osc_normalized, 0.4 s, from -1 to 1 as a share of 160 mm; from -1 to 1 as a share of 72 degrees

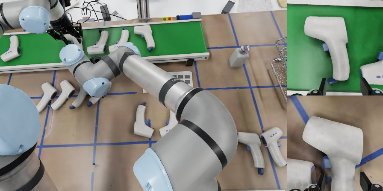R 551 237 22, 0 0 -100, -48 -87 0, 59. L 751 326 162, 4 -1 -100, 6 -100 2, 56. Camera 178 -13 815, 40 4 -91, -3 -100 -5

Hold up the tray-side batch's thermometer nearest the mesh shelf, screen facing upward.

[0.003, -0.001, -0.001, 0.000, 0.000, 0.000, -0.33, 0.000, 0.000, 0.000, 0.000, 0.000, 0.000, -0.28]
